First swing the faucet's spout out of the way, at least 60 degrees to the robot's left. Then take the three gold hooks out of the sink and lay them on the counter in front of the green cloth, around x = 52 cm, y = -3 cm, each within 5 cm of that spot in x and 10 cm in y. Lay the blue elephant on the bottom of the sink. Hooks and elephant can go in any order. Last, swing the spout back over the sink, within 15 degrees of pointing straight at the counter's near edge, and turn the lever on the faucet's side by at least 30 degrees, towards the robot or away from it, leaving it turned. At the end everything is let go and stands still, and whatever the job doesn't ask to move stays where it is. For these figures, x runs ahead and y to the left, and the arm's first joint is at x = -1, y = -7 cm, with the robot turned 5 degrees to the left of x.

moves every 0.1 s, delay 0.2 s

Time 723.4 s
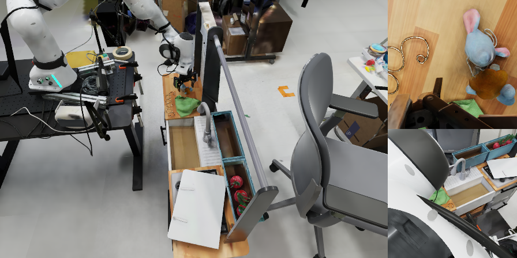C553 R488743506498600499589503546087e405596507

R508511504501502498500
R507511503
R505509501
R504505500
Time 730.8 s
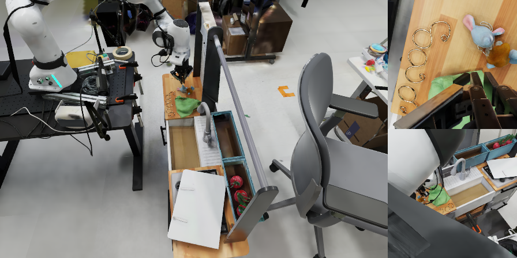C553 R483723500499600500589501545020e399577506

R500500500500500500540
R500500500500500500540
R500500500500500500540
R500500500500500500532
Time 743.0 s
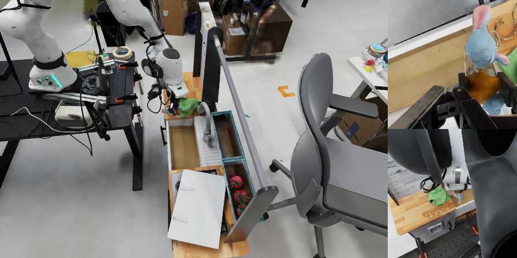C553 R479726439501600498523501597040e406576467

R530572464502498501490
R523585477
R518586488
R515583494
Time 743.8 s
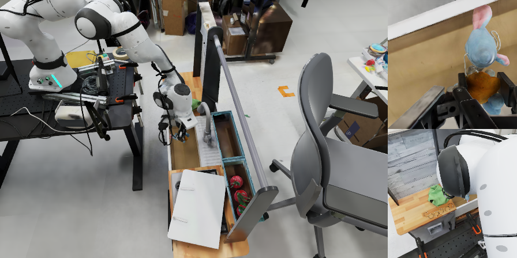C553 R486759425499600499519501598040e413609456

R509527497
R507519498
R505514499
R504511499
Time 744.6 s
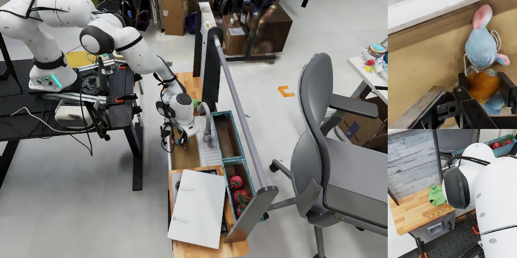C553 R488768424499600501520500598040e412621455

R502500501
hold
hold
hold
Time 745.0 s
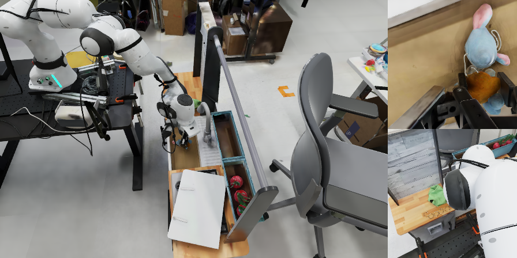C553 R489769424499600500520500598040e411622454

R500499501500500500540
R500499500500500500540
R500499500499500500540
R500498500499500500540
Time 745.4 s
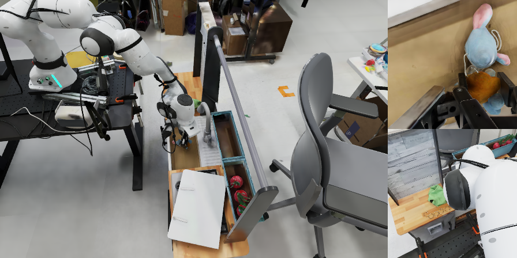C553 R489769424499600501520500598047e411622454

R500498500499500500534
R500498499499499500525
R500498499499499500516
R500498499499500500508
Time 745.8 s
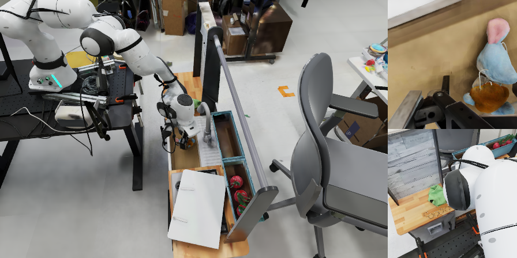C553 R489769424499600501520500598081e411622454

R500498498
R500498498
R499498498
R499498499
R499498499
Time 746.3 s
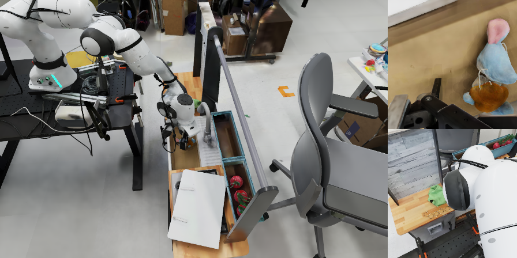C553 R489769424500600500520500598089e411622455

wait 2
R499498501
R499498501
R499489501
R498480501
R498461501
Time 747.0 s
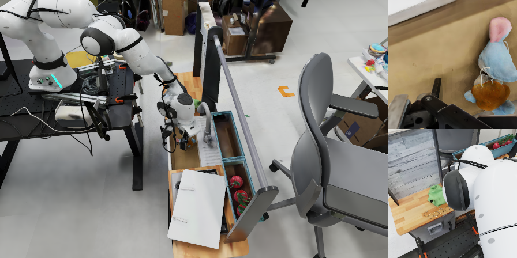C553 R489768424500600499520501598089e412621455

R497444501
R496425502501500500500
R493411503502501499500
R490404505503504497500
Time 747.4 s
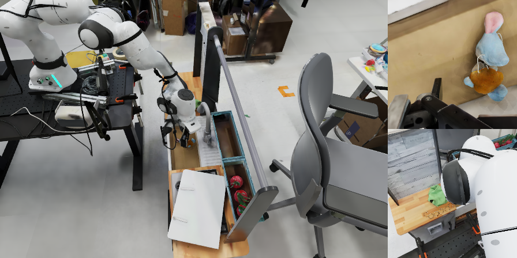C553 R491756423501600499521501598089e412610455

R488401507504506495500
R486401509505510492500
R487402510506514489500
R489408512507515487500
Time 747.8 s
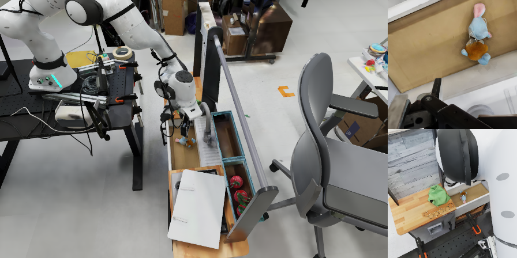C553 R493728422506600499526499597089e408587456

R492413513508515487500
R504429513507514488500
R517442513506513489500
R538464513505510490500
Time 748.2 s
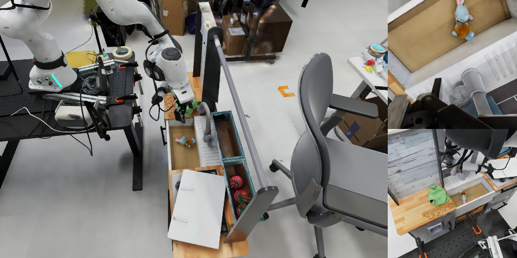C553 R492702423518598502539491591089e400567457

R554481514505509491500
R559502512504507492500
R561518509503506493500
R551538505503504495500
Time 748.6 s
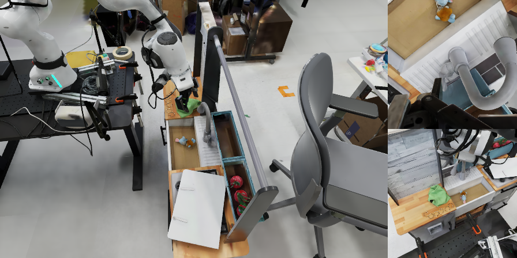C553 R501691427526596503547484587089e397563458

R541552501502502496500
R527550496501499497500
R518543493500497497500
R503526487499490496500
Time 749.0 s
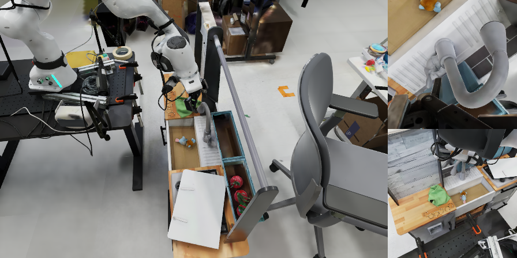C553 R509702429528596503549483586089e402570458

R491512481497483495500
R485502473495476495500
R481497468493472495500
R482493464491469495500
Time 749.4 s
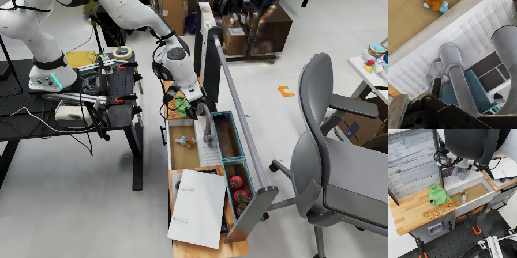C553 R507709426529596503538485591089e404575454

R486491462490468495500
R492488465491470496500
R498487469492472496500
R500475481495480497500
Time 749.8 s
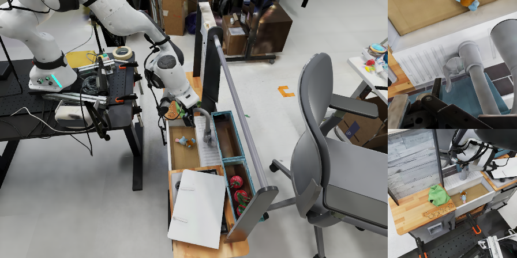C553 R502708414531595503510493599089e400574445

R500465492497487497500
R499456496499492498500
R496450498500494499500
R497460483501495500500
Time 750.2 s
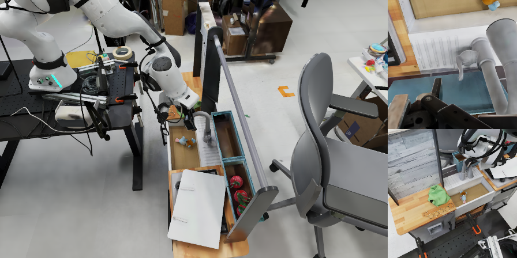C553 R502701409534594502496499600089e396570441

R499471467501496501500
R503489450501496501500
R510503438501497500500
R517522443501497500500
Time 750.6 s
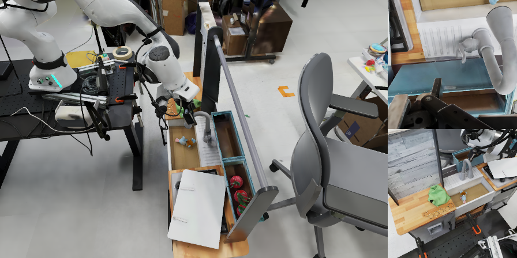C553 R500691403534594503495499600089e393566440

R523539452501497499500
R527563472500496499500
R529579487500496499500
R529586498500497498500
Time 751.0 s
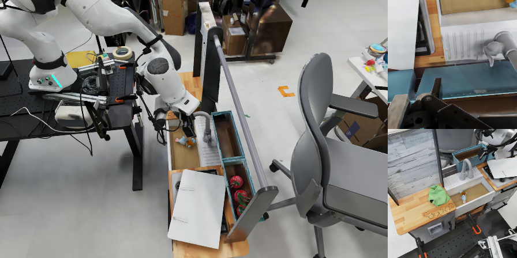C553 R501697390532595503495498600089e394574435

R530586501499497497500
R529574502499498496500
R527563501499498496500
R524545498499498496500
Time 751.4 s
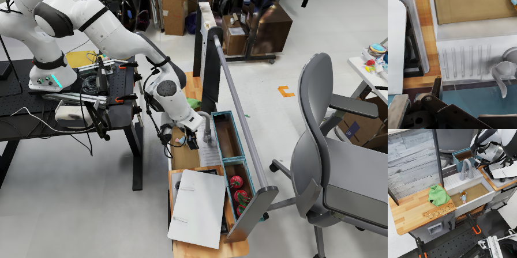C553 R504721394531595505493497600089e400590432

R521532495499499496500
R518518492499499496500
R515509490499499497500
R513504490499499497500
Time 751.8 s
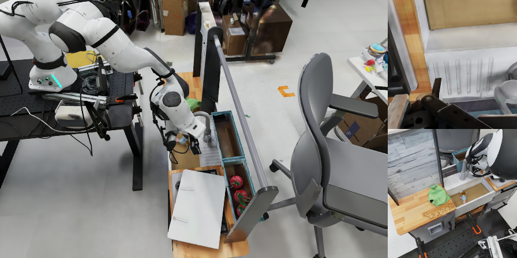C553 R507733396531595505493497600089e403602433

R511503491
R509504492
R508505493
R508505494
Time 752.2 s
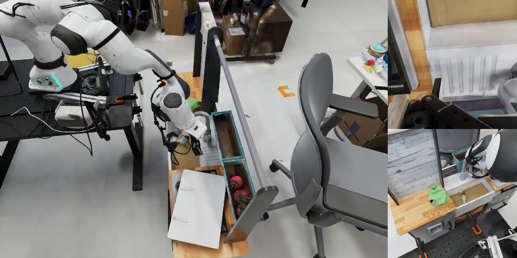C553 R509733395532595504493498600089e404604433

R507502495
R506499496
R503497497
R501497498
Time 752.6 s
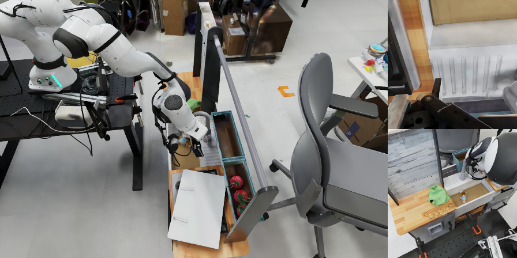C553 R510734394533594504492499600089e404607433

R499498500
R498499502
R498500502
R498500502
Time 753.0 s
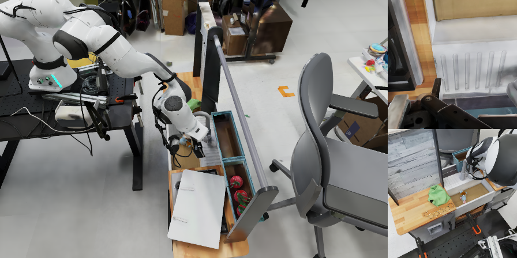C553 R511734393534594504492498600089e404608432

R498500502
R498499501
R498499501
R498499501
R498499501
R498499501
R498499501
R498499501
R498499501
hold
R507499500
R516498499
R523498500
R528499500
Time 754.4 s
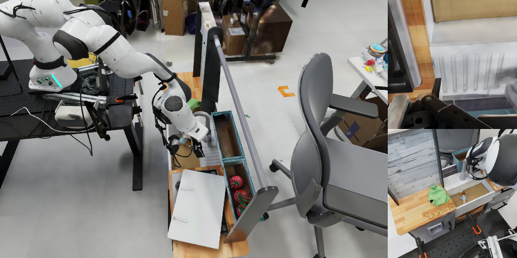C553 R511734394533594505491498600089e404608433

R526503498
R523507497499503500500
R521509495498503500500
R520509495498503499500
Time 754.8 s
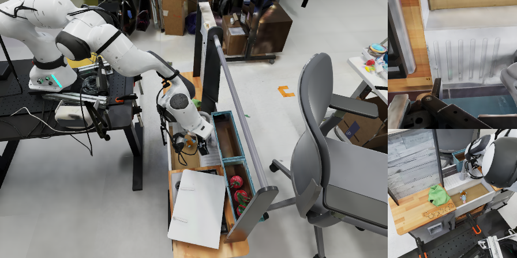C553 R516731396533594507490496599089e405610434

R518508494498503499500
R517507494498503499500
R517507494498503500500
R517506494498502500500
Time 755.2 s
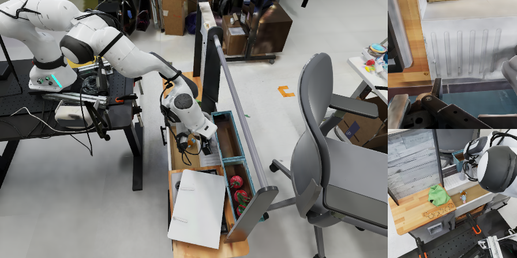C553 R520732396533594507490496599089e405615436

R515506494498502499500
R512506493498503499500
R509506493498503499500
R507506493498503499500
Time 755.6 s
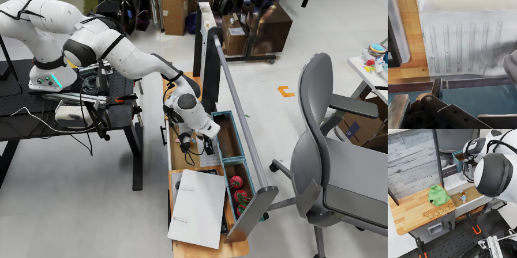C553 R522732397533594507489496599089e406619437

R506505492497503499500
R505505492497503499500
R505504492497502499500
R507501492498502499500
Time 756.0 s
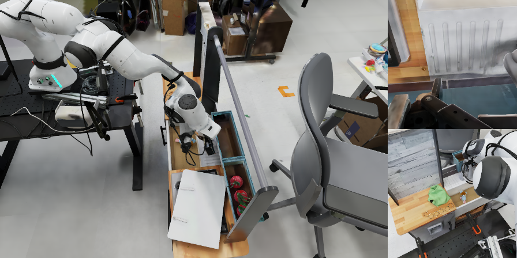C553 R522734397532594507490496599089e406621437

R508499493498502498500
R507498493498502499500
R505498492
R504497492
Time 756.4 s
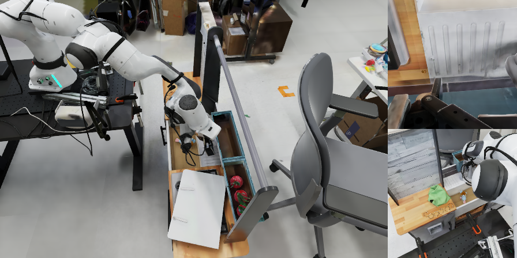C553 R523734397533594506491496600089e406623438

R503497492
R502497492
R502497492
R501497492
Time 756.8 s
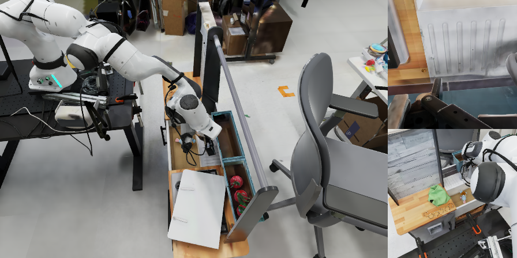C553 R523735397532594506492497600089e406624438

R501497492
R501497492
R501497492
R500497497
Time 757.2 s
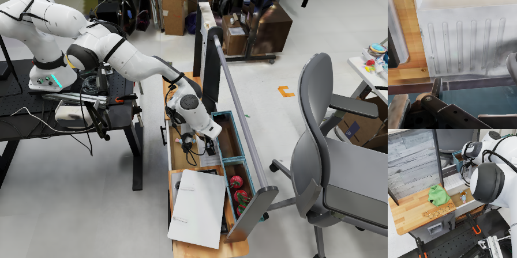C553 R524735397532594506492497600089e406624438

R498498501
R494495501
R489493500
R484491499
R480489499
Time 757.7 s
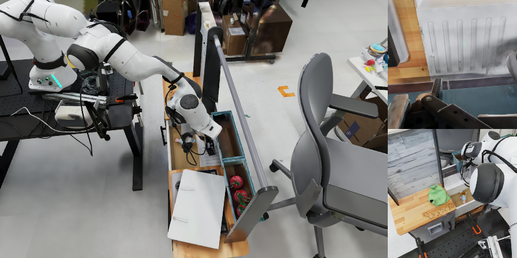C553 R524734397534594505492498600089e406623438

R478489499
R478488497
R479488496
R482488495
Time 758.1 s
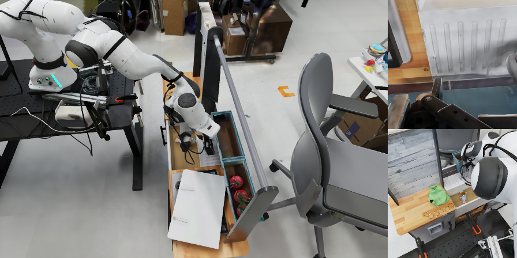C553 R522734397534594504493499600089e406619438

R486488493
R490488490
R491488490
R492488490
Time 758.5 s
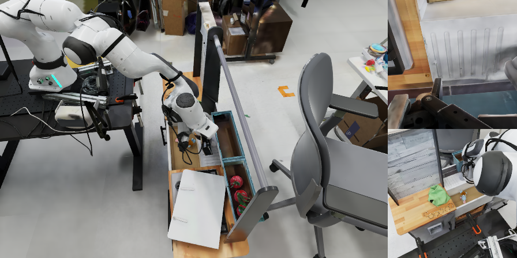C553 R520734396532595504494498600089e406616437

R492488490
R492488490
R492488490
R492488490
R492488490
R492488490
R492488490
R487489490
R483490489
R478491489
R475492488
R478492488
R478493488
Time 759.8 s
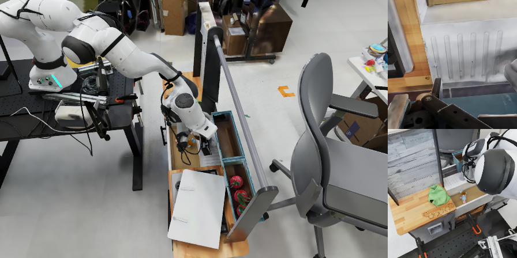C553 R518734396532595505494497600089e406615436

R479493488
R479493488
R480494488499498498500
R480494488499498498500
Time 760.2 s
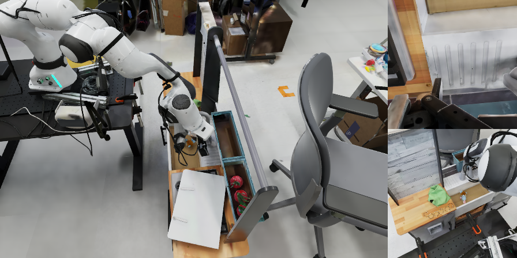C553 R515735396532595505493497600089e405612435

R481494488499499498500
R483492489
R486490489499499497500
R489488489499499497500
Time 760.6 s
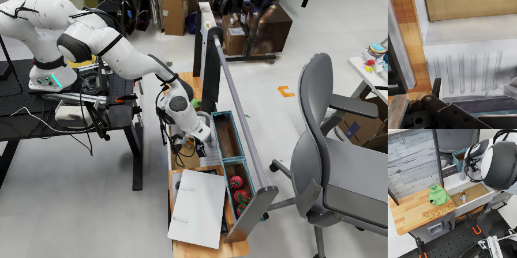C553 R512737395531595505493497600089e404611434

R490487490499499498500
R490487490
R490486490
R490486490
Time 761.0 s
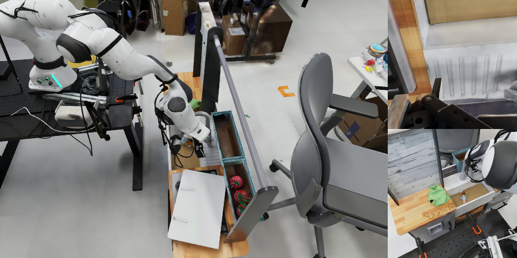C553 R512737395532595505493497600089e404611433

R490486490
R490486490
R488489492
R485491494
R479492493
R474492492
R465487486
R456482481
R451466478
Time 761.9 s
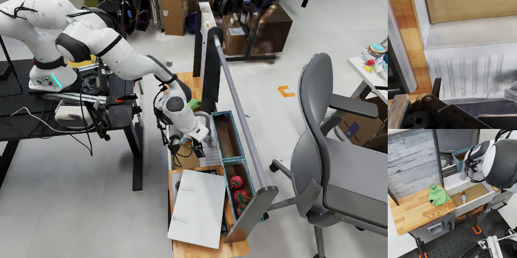C553 R511737395534594504494498600089e403609432

R451451477
R457430494501497500500
R465415516502496500500
R468404536503495501500
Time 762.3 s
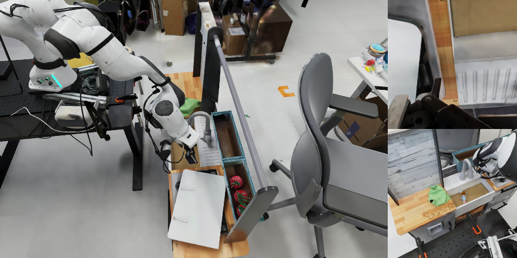C553 R501730381534594501496501600089e399599428

R466400547503494503500
R459407565503494507500
R453416578503495510500
R450432595503496513500
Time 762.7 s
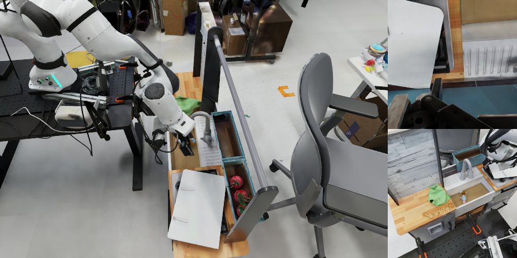C553 R498703383534594500494502600089e393578430

R448446605501496516500
R447456609500495517500
R446462609499495518500
R447465601499496517500
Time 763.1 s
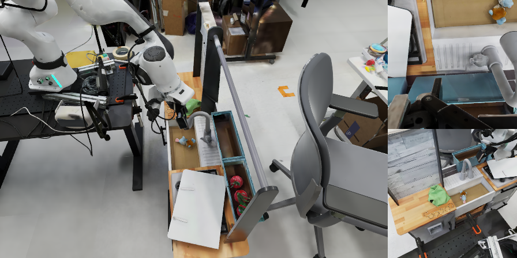C553 R491686405523597502491500600089e387559443

R449467593499496516500
R453471579499496513500
R457475567499497511500
R462481551499497509500
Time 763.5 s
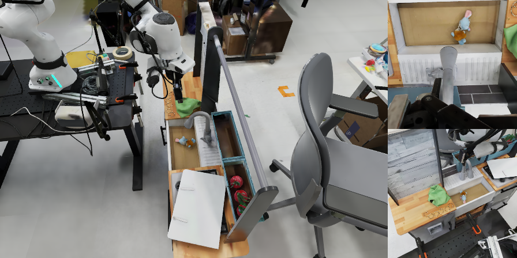C553 R483677431508600501488500599089e382548456

R466486540500497507500
R471492528500497505500
R474495520500498504500
R476497516501498503500
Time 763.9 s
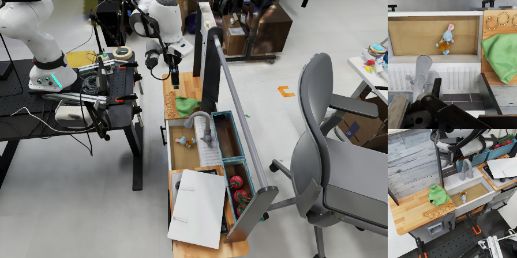C553 R479672441502600500487501599089e379544461

R478498515501497503500
R479498516501497502500
R479497516501497502500
R481497515501497502500
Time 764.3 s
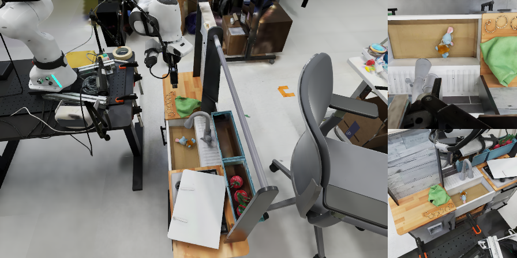C553 R477672442501600499488501599089e377543462

R484498512501498502500
R489501508
R494502504
R498503501
